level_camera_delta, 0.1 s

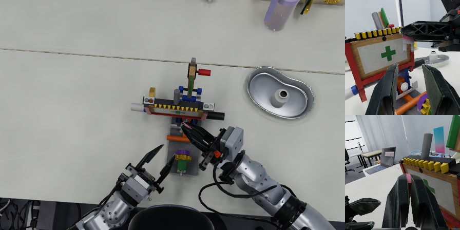R 29 753 202, -79 -18 59, 54 26 80, 4. L -13 795 156, 64 -24 73, 77 15 -63, 29. Camera 925, 0 96 29, 100 0 0

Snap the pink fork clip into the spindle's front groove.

R493504485502486489496 L484500493484509496501
